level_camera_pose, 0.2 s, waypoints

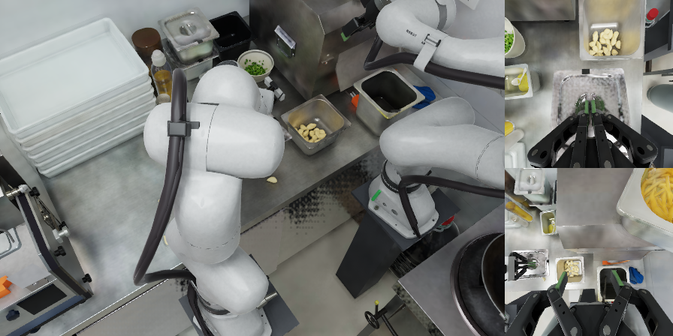R 297 858 995, -27 89 37, 84 3 54, 91. L 17 1096 832, 23 95 22, 59 4 -81, 8. Camera 1233, 0 85 53, 100 0 0
R574714499473589537584503554091 L504774458523595522559504419008

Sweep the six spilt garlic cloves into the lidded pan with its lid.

R574715498473589537584503554087 L487774443526595518559500419000
